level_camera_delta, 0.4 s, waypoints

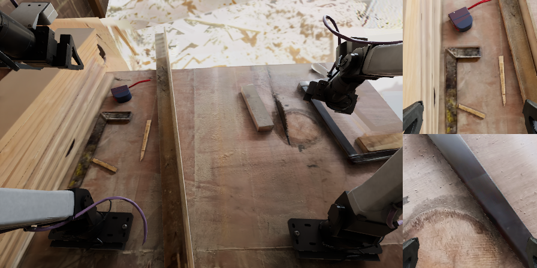R 405 477 465, 19 91 36, 88 1 -48, 88. L -330 245 378, 1 85 52, 100 1 -4, 89. Camera 562, -2 81 59, 100 2 0

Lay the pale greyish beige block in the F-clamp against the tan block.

R333499573508441497501 L500500500500500500499
